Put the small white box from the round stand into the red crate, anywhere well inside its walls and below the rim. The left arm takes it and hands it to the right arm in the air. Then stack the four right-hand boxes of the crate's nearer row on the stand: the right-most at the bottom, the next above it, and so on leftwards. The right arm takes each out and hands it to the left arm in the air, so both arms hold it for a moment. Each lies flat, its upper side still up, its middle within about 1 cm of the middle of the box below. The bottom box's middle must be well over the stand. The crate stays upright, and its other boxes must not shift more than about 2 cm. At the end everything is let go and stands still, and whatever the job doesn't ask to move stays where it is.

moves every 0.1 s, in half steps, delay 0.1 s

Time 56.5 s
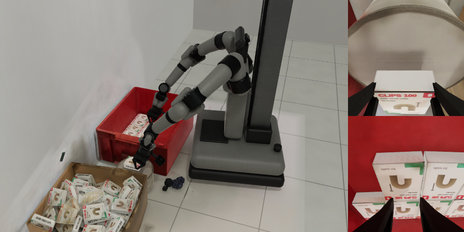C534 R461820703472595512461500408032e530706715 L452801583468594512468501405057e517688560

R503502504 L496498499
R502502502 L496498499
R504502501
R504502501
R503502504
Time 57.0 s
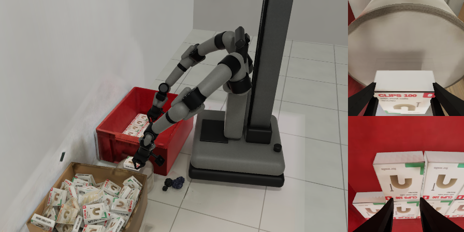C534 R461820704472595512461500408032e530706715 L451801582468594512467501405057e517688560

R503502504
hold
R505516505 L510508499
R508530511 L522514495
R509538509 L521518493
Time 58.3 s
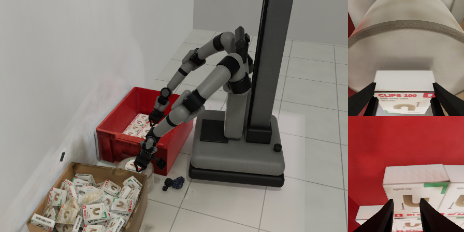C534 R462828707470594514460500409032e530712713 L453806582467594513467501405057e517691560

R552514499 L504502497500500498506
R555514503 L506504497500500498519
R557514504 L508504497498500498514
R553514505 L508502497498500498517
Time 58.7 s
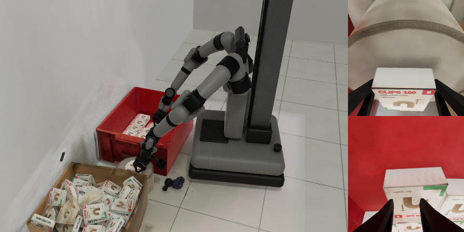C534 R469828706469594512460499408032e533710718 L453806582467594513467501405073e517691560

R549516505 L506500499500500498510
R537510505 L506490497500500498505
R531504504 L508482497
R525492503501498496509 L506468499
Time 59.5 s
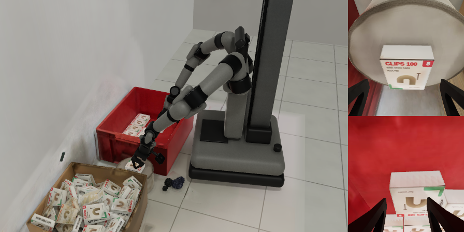C534 R476826706471595512461500408055e536706722 L451797583466593514466502406085e519685558

R498488498 L511480492
R498492498 L513490494
R500494498500498500523 L513492494
R500496498500498500523 L514494496
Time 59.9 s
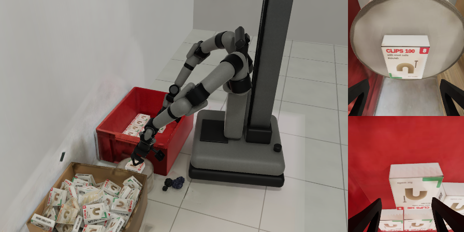C534 R475824706471595513461500408061e536705722 L451792583466593513467501406085e520682558

R499496496500500500512 L511492494
R500496498 L511492494
R498496498 L513494494
R498494498 L514496496
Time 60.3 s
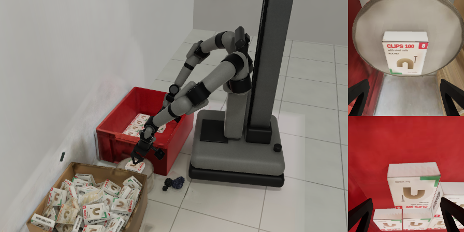C534 R475823705471595512461500408083e536704722 L451790583466593513467501406085e521680557

R498496498 L514498496
R498496498 L514500496
L514504496
L514506496
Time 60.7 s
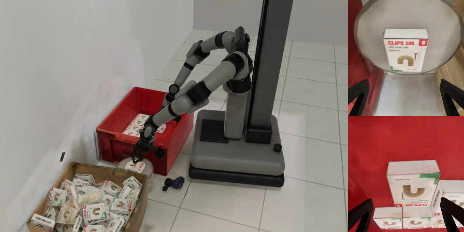C534 R475823705471595513461500408083e536704722 L451788583466593513467501406085e521680557

L514506496
L514506496
L514506496
L508504497
L504502497
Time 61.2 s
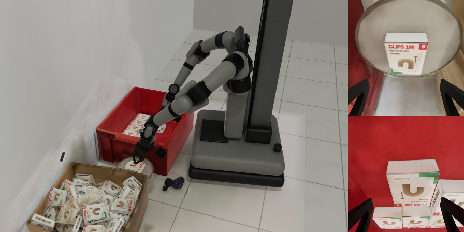C534 R475823705471595513461500408083e536704722 L452789583467594513467501406085e521679557

L504502499
L504502499
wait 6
R497512492
R494524485500498500500
R496538488 L500490500
R504548485 L500480500498502500500
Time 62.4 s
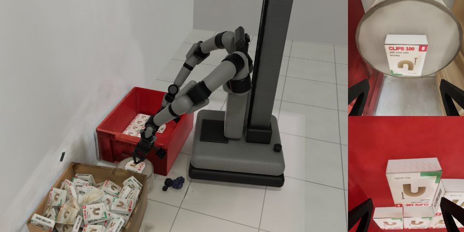C534 R474824706471595514460501408083e535706721 L453789582468594513467502406085e522679557

R503542490 L496454499496508503500
R501532492 L496434501496512503500
R499520490 L495422507495518505500
R499512492 L496422517495524505500
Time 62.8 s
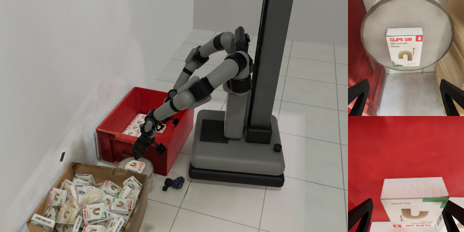C534 R474831705472595514460502408083e534711718 L453780582468594511463498407085e524674556

R499506494 L500452514496518503500
R497504494500498500485 L500464518496518503500
R497504494500498500485 L506466525494524503500
R497502494498498500474 L509470537494530503500
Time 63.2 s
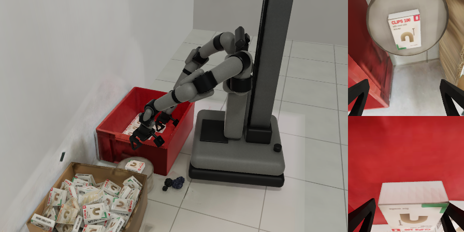C534 R474832705472595514460501408072e534712718 L453770585467594512451493413085e527667557

R501502496498498500483 L503470540493530507500
R501500496500498500486 L504476546493530507500e502492502
R499498496500498502487 L509484547495530505500e498496502
R500492498500498502487 L504486546497530505500
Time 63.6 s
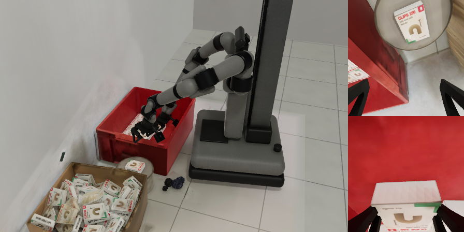C534 R474832705472595513461501408058e534712718 L455765592466593512435486425085e528664558

R499486494498498500487 L504490544495530507500
R496468501500498500490 L507492552495530507500
R497456506502496502490 L507492553497530506500
R496440503504490501490 L506492546497528506500
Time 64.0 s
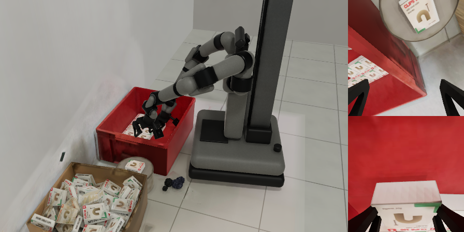C534 R474828702471595511463500407058e534708719 L457764599465593514423481439085e528663560

R497430496504486499490 L507492537499524506500
R491426495504484499490 L505494536499522504500
R486436484508474499490 L505494540497526505500
R488448469510466499490 L509492549497530506500
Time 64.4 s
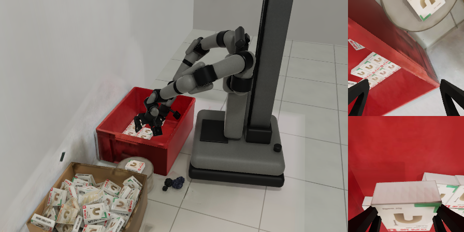C534 R473815701471595511473503404058e535698721 L458763605464592517416476451085e527662561

R488460457510460501490 L511492551499530508500e495500505
R485466450510460501490 L511494547499528508500e495500507
R484468444510460501490 L508494541501526506500
R484468446508458501490 L506492542501526506500
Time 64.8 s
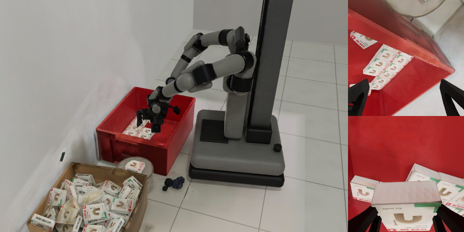C534 R472808696471595511494510401058e534692719 L460762612462590521411470466085e526662563

R484468446508458503490 L509494539499524504500
R487470447508460503490 L511496535499522504500
R488470445508458503490 L509494533501520504500e496482529
R487468447508458503490 L508496531501518504500e496480533
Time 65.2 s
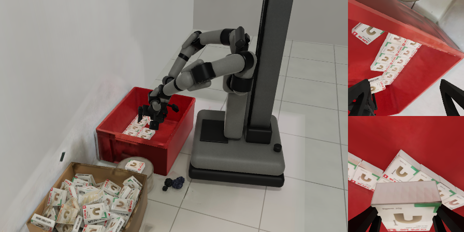C534 R469801685467594509525518405058e530687714 L461761619462588527408466481085e526661565

R487466449509460505490 L502492532501518504500
R487464449507460505490 L496488527501516506500
R491464449507458505490 L499492522499514504500
R489462453507458505490 L501494522501514504500e497488523
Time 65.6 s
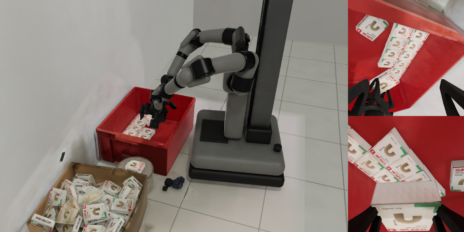C534 R467794675462592504549524416057e528682709 L463761623462588530407464490085e525658569

R489462453507458505490 L503494522501514504500e499486524
R489462453507460507490 L500494518499512504500
R492462455507460507490 L497492521501512504500
R492460455507458507490 L498496518501512504500
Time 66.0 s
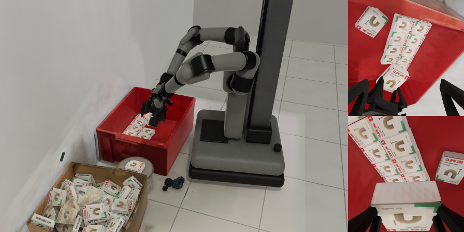C534 R465786667458591498569531434057e527676705 L464760627463587533408462497085e525656572

R490458457505460509490 L500496516501512504500
R492458457503460510490 L500496518501512504500e499490520
R494460458503460508490 L502496518500512502500e499488524
R493462465503464508490 L498494518500510502500
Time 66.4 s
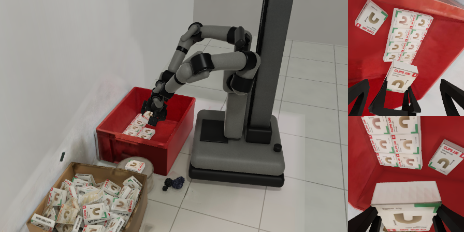C534 R463779660454588490581537454057e527671702 L465760629463586535408460502085e525656573

R494472473503474506490 L496492517501508504500
R499480478503480504490 L499496510500508502500
R501484480501480504490 L499496510500508502500
R499484480501480504490 L499498510500508502500
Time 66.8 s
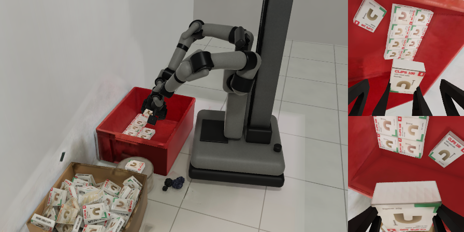C534 R461772654453586483587542472057e528666699 L465760632464585537409459506085e525655576

R500486484502484502490 L499498510500506502500
R500490486502488502490 L499498508e500492518
R500492488500490502490 L499498506500506502500e500492518
R503494490500490500490e502488482 L495494511501506504500
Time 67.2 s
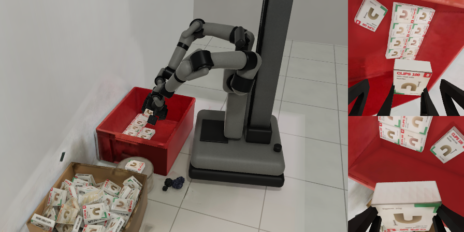C534 R461769652453586479588544479057e529664698 L465760632465586538409459508085e525654577

R503494490500490500490e501486480 L496492513501506504500
R498492486500490502490 L497496510500506502500
R496490488500490502490 L498496512500508502500
R501496494500494500490 L497498510500508502500
